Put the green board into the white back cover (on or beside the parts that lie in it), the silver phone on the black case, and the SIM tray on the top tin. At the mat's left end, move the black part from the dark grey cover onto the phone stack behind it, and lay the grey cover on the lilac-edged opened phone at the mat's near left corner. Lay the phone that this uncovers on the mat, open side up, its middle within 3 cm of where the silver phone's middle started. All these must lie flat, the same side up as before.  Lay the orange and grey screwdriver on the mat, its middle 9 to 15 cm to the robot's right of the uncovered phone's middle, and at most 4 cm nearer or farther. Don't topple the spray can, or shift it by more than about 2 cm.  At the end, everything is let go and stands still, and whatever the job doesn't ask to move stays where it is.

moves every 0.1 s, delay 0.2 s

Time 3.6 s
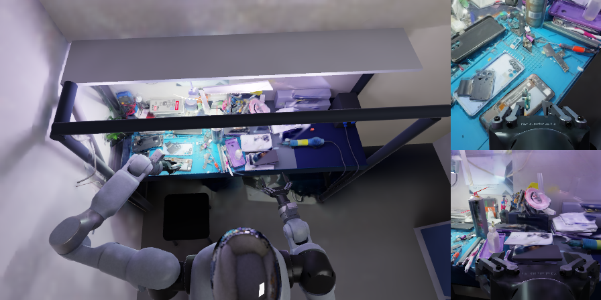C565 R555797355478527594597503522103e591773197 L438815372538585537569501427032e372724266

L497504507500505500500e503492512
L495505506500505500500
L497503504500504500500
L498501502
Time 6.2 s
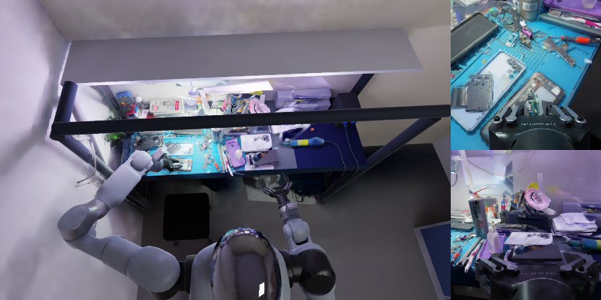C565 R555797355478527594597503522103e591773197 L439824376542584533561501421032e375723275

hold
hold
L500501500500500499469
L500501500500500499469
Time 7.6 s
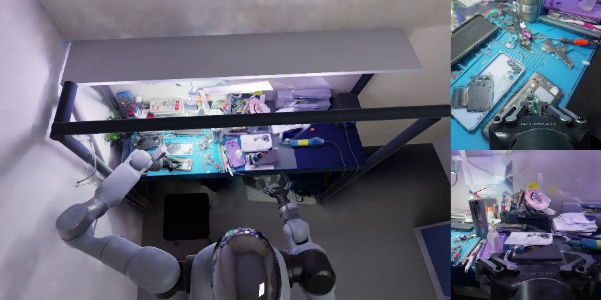C565 R555797355478527594597503522103e591773197 L439820376542585533561500421019e375721275

L501497501
L500498501
L500498501
L500498501
L500498501
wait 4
L503500512
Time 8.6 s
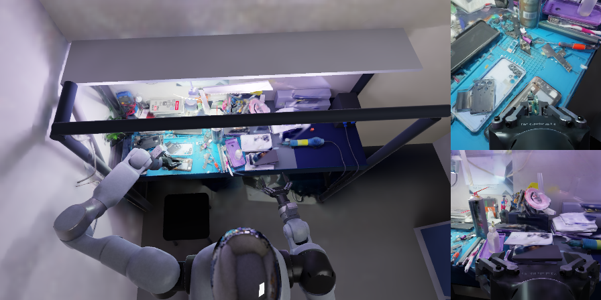C565 R555797355478527594597503522103e591773197 L439818376542584533561500421019e375721276

L506499523
L508499533500501500490
L506500536
L503501533500501500490
L502503530
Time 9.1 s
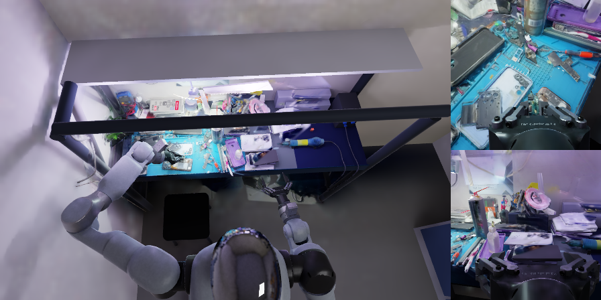C565 R555797355478527594597503522103e591773197 L442818387543584532560500420019e379722284

L501505527
L503505523
L502504519500501501490
L499503511e508495511
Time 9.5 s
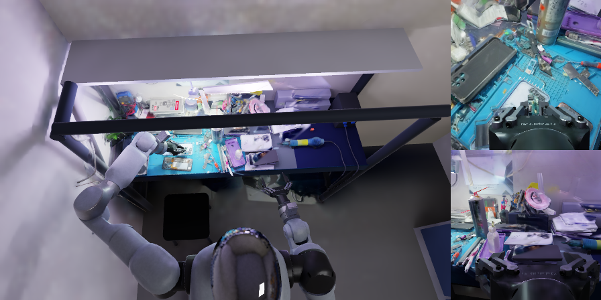C565 R555797355478527594597503522103e591773197 L444819398544584532559500419019e385723292

L498507505
L497511502
L500512501
L501510501
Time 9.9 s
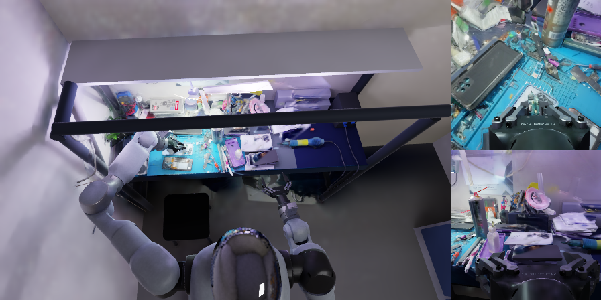C565 R555797355478527594597503522103e591773197 L444820401544584532558500418019e388723296

L500510501
L500510501
L500510500
L500507500
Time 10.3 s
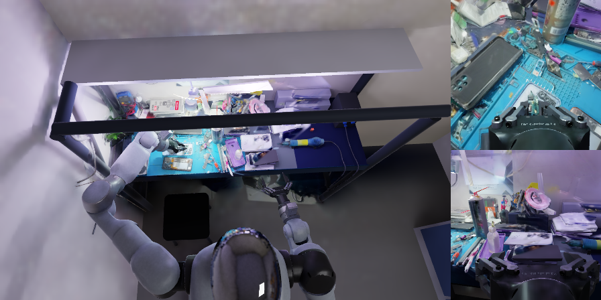C565 R555797355478527594597503522103e591773197 L444824401544584531558500418019e389725297

L500504500
L501502501e501496503
L501502500e501496503
hold
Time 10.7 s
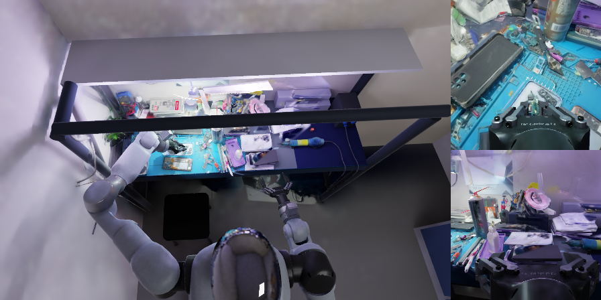C565 R555797355478527594597503522103e591773197 L444825401544584531558500419019e389725298

hold
hold
L500500501500500500514
L500500500500500500513
L500500500500500500511
